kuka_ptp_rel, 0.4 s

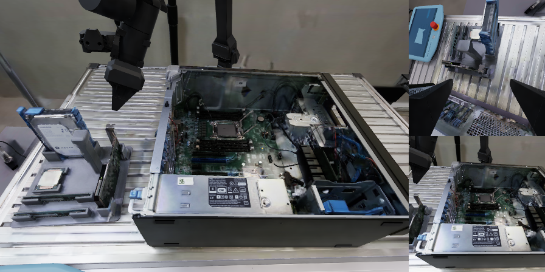R joints 1 108 96 -49 7 42, 469 -12 187, 49 -12 -86, -62 -75 -25, 86. Camera 668 330 471, -57 -34 -75, -56 82 6

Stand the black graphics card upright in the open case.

PTP_REL {A1 0.21, A2 7.61, A3 3.03, A4 0.25, A5 1.85, A6 9.90}
